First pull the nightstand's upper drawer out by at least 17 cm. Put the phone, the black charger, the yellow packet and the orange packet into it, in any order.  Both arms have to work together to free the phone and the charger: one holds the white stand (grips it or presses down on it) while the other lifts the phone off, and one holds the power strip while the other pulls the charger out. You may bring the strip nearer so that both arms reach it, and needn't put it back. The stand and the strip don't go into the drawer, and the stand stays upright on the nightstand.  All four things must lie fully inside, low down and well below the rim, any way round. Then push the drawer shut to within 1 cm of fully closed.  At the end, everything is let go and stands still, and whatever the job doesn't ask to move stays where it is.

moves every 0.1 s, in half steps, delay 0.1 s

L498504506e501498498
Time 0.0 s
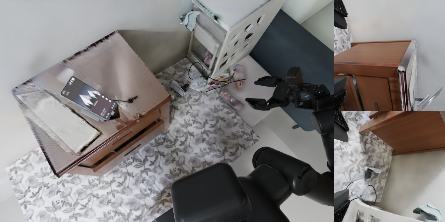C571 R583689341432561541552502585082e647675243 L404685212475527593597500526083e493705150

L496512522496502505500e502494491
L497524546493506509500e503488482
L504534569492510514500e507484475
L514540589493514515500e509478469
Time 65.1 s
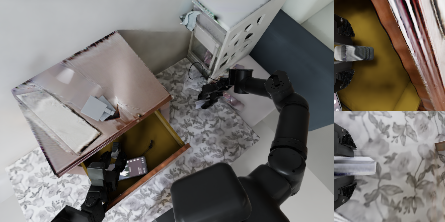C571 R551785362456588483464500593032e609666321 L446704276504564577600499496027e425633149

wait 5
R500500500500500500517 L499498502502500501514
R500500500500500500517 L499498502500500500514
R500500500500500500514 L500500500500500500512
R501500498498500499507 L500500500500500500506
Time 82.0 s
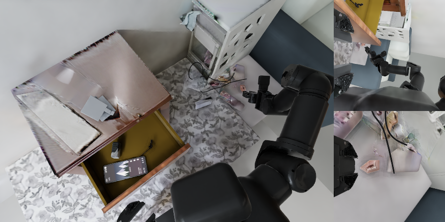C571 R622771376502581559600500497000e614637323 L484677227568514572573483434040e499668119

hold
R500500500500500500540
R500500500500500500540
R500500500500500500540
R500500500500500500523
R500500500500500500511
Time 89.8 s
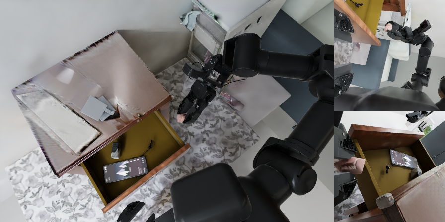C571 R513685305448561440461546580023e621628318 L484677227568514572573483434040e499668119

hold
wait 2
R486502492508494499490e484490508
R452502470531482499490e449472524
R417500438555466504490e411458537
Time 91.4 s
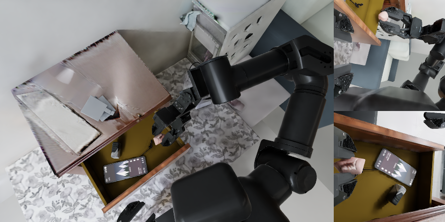C571 R489685285455581461433499574023e596619326 L484677227568514572573483434040e499668119

R510658490e485568519
R518592481495500494490e491540511
R507522488
hold
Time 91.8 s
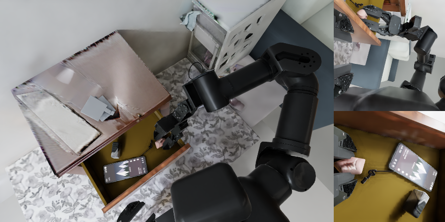C571 R490706285456581461433500575023e594628329 L484677227568514572573483434040e499668119

hold
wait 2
R500500500500498500525
R500500500500498500525
R500500500500500500521
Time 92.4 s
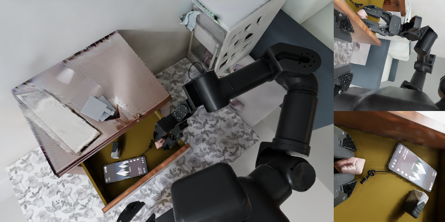C571 R490706285456581461433500574031e594628329 L484677227568514572573483434040e499668119

R500500500500500500510
hold
hold
hold
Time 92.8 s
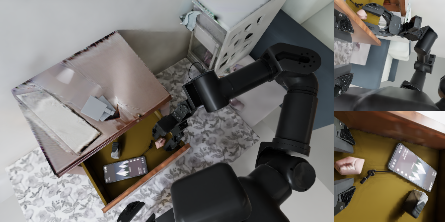C571 R490706285456581461433500574047e594627329 L484677227568514572573483434040e499668119

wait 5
R495454506e504480495
R495370506e509442485
R495342504e513432480
R492406504505500506500e510460487
R498476503
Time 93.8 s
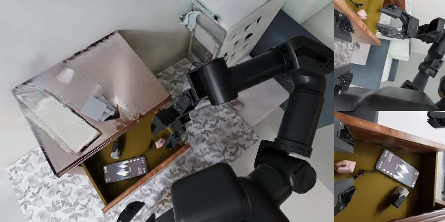C571 R490685284457581460433500574047e595619327 L484677227568514572573483434040e499668119

hold
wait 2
R514500511495504496500e511504499
R549500528485512486500e539518495
R584498545473520479500e569532490
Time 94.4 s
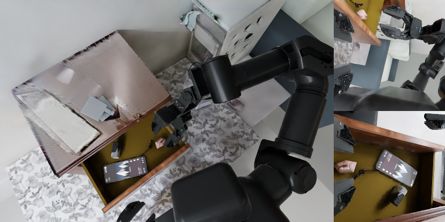C571 R493684286458581459434504575047e598619326 L484677227568514572573483434040e499668119

R601492546464524477500e585540482
R596488536466524479500e577538479
R564490519475516486500e549526482
R525494507491508495500e522510492
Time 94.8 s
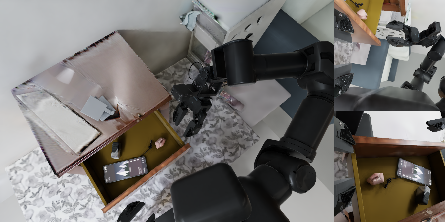C571 R512682293463576447449531580047e612625323 L484677227568514572573483434040e499668119

R506500502
hold
hold
hold
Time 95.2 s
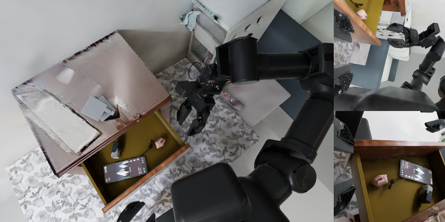C571 R514682294463575446451533581047e615627322 L484677227568514572573483434040e499668119

R493522535501510498500e502508501
R488586627509536495500e507530501
R517674723518564483500e516552499
R587738760523574470500e522562494
R580658648512544479500e515538494
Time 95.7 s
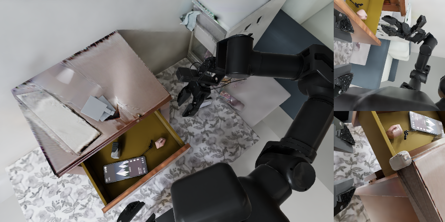C571 R515705327455584469480524595047e616633322 L484677227568514572573483434040e499668119

R603638608511534476500e515530494
R596616602516526477500e508526496
R575578553505518484500e508518496
R516518505
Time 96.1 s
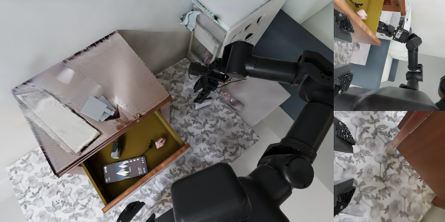C571 R536733351464593488508516598047e619639320 L484677227568514572573483434040e499668119

hold
hold
hold
R505514514502504501500e500504500
R530546553507516501500e506516495
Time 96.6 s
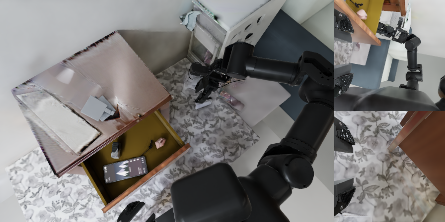C571 R535733352463592489508515599047e620640320 L484677227568514572573483434040e499668119

R578590598514532498500e516528489
R635622633522542494500e526536482
R692636641528548486500e530538478
R736628630532548479500e531534473
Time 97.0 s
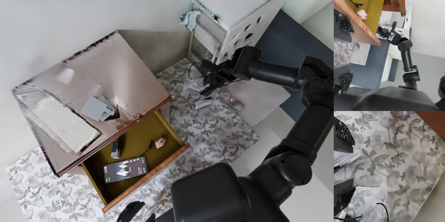C571 R558754378466593514534498594047e624646317 L484677227568514572573483434040e499668119

R750598605532540475500e530526475
R720564575527530475500e524518478
R646534540515518484500e515510487
R560512514505506494500e506504495
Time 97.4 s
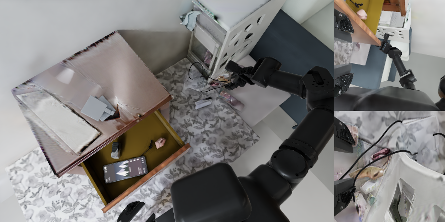C571 R597768394484592536551476583047e628650313 L484677227568514572573483434040e499668119

R512502504
hold
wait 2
R498506509503500500500e495506504
R493526525506498502500e481524511
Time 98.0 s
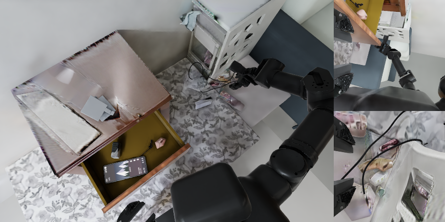C571 R602769395486591538552474581047e628652313 L484677227568514572573483434040e499668119

R488550539509496505500e465546516
R492570537511496506500e456564514
R500578526511498506500e457572507
R508572509509500505500e464568497
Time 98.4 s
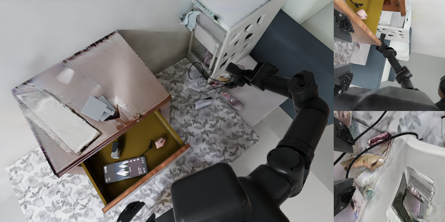C571 R597779402481588544550470581047e622660315 L484677227568514572573483434040e499668119

R513550500e479546494
R511522499e491520495
R506502502
hold
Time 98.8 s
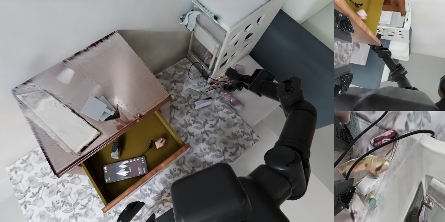C571 R598788403480586547551469580047e617669315 L484677227568514572573483434040e499668119

hold
hold
R502498501502498501460
R502500501502498501460
R503502500500500500461
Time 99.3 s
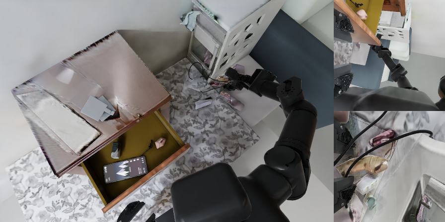C571 R598787403479585547551468580033e617669315 L484677227568514572573483434040e499668119

R502504497498500499474
R501504496498500499476
R501504496498500499476
R501504496500500500476
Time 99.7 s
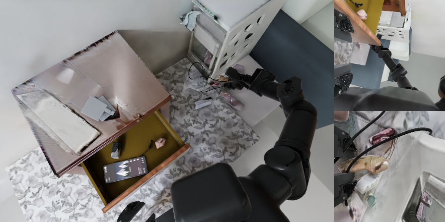C571 R599787404479585547551468580025e617668315 L484677227568514572573483434040e499668119

R501504496
R501502496
R501502496
R500502497
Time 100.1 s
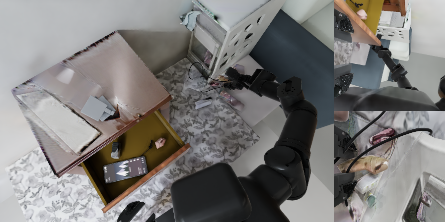C571 R599787404479585548551468580025e618668315 L484677227568514572573483434040e499668119

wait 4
R505500484e512492497
R515496458e537472488
R516494449e542468485
R505494471e522482492
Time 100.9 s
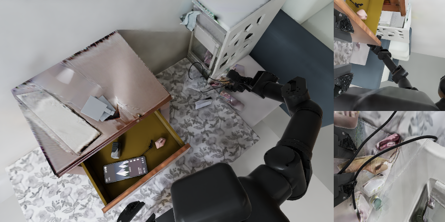C571 R601787398480586547551468580025e621666314 L484677227568514572573483434040e499668119

R494494495
R494494505
R495494509
R495494509
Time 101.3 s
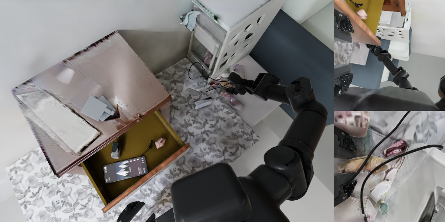C571 R601787395479586547551469580024e624664313 L484677227568514572573483434040e499668119

R495494509
R497494508
R498494506
R499496504
hold
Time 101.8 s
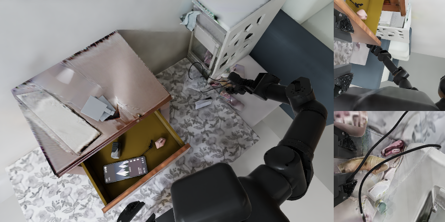C571 R601787396479586547551468580024e625662312 L484677227568514572573483434040e499668119

hold
R504490498e507490498
R511470489e525470491
R516448472e543448483
R515436461e552436475
R503440460e546442473
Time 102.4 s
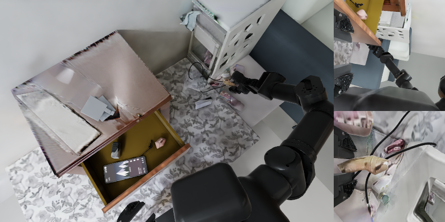C571 R604779393480585548551468579024e630657310 L484677227568514572573483434040e499668119

R496460469e529462479
R492484484e512484491
R495498494
hold
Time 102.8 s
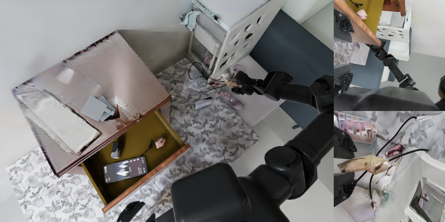C571 R604772388479585548551468580024e635649307 L484677227568514572573483434040e499668119

hold
hold
R492494494494500501490e501494498
R463470476484498511490e511480493
R423436453474494520490e519464485
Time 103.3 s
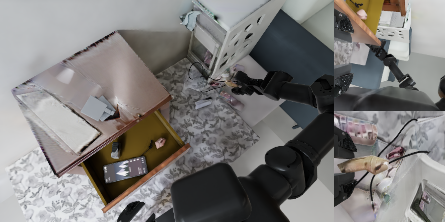C571 R603771386478587544551472581024e636648306 L484677227568514572573483434040e499668119

R393400429466490527490e525452474
R375374403462486529490e529448466
R380358387462480529490e531448460
R400362382466478524490e526456460
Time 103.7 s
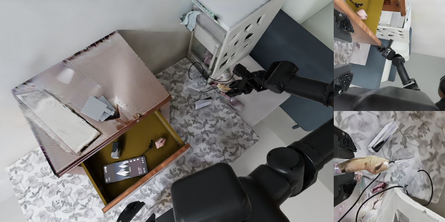C571 R580747365457589513545508589024e642638300 L484677227568514572573483434040e499668119

R430386398474482518490e523468464
R457426431484486511490e513482477
R482470474495494504490e505492491
R494492495
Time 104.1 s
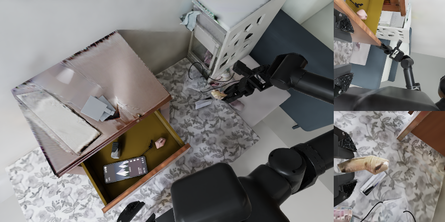C571 R571731350449586498535523591024e645633295 L484677227568514572573483434040e499668119

hold
hold
hold
R475492490499492504490e497506508
R410470466496472512490e484522528
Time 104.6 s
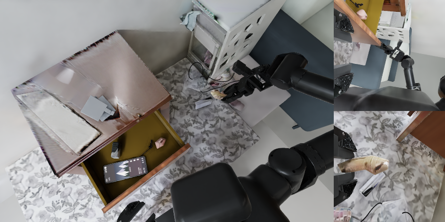C571 R570731350449586497535523591024e644634296 L484677227568514572573483434040e499668119

R336434431494444518490e463538557
R298392402500422520490e440540580
R304360384508410516490e420528590
R339348375515408509490e402508591
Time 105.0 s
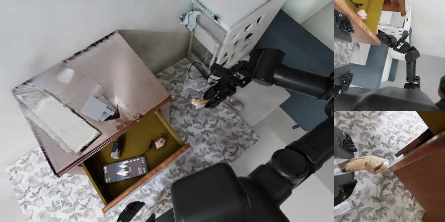C571 R539716333448580472491528596024e635639307 L484677227568514572573483434040e499668119

R381352382525414504490e396482582
R425372401530428498490e403464564
R458404424528448494490e417460545
R479442456521470496490e449470524
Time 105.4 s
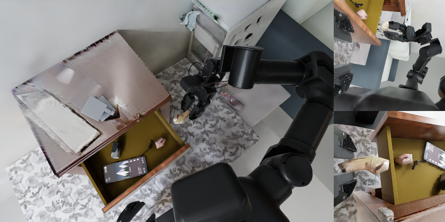C571 R518690311468586460440515579024e617637322 L484677227568514572573483434040e499668119

R492476484508488499490e481486508
R498494499
hold
hold
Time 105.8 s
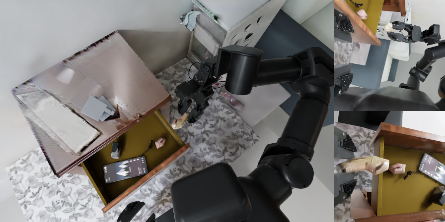C571 R516685307473589462434511574024e611634324 L484677227568514572573483434040e499668119

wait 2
R491498495503494500490e489498504
R468496483509484502490e461494515
R441492462518470503490e425488525
R419486442525460504490e392480528
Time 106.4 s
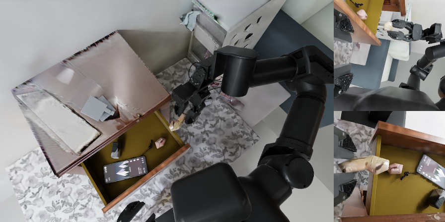C571 R512684305475590465428507569024e605633326 L484677227568514572573483434040e499668119

R409482422526452505490e369472522
R410482410528450506490e363470510
R418486403528450506490e364470496
R432488404525456507490e377472486
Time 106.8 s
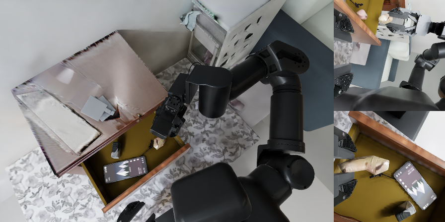C571 R493680289481595476409492541023e580628330 L484677227568514572573483434040e499668119

R451492419519464505490e405478482
R472494451512478504490e443486486
R490498480504492501490e478494493
R498500496
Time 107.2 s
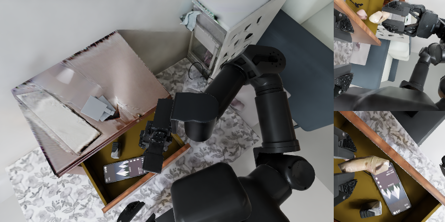C571 R484679275482597484403485518023e563624327 L484677227568514572573483434040e499668119

hold
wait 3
R496546505e499526504
R496632505e497574510
R511658493e499590512
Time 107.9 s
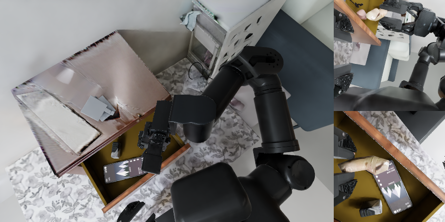C571 R482685277480597485403483519023e562626327 L484677227568514572573483434040e499668119

R521594486496498495490e499552504
R509524495
hold
hold
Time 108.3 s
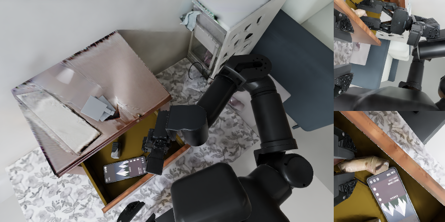C571 R484701276482597484403485519023e562636329 L484677227568514572573483434040e499668119

hold
R500500497500500500525
R498500499500500500525
R500500500500500500522
R500498500500500500510
